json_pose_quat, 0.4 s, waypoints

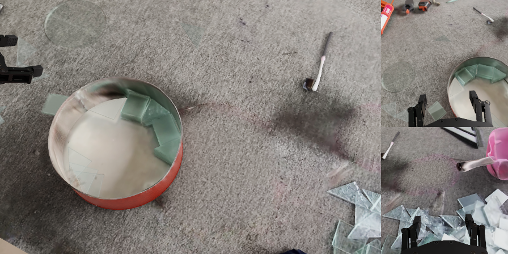R 476 -321 147, 79 23 -56, 27 -96 -2, 72. L 357 438 267, 76 -29 -58, -36 -93 0, 72. Camera 135 10 826, 38 20 -90, 46 -89 0
{"right": {"position": [0.476, -0.321, 0.147], "rotation": [0.070, -0.876, -0.116, -0.462], "gripper": 0.072}, "left": {"position": [0.357, 0.438, 0.267], "rotation": [0.082, 0.873, -0.162, 0.452], "gripper": 0.072}}

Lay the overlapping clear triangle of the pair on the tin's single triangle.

{"left": {"position": [0.410, 0.532, 0.171], "rotation": [0.054, 0.941, 0.000, 0.333]}}
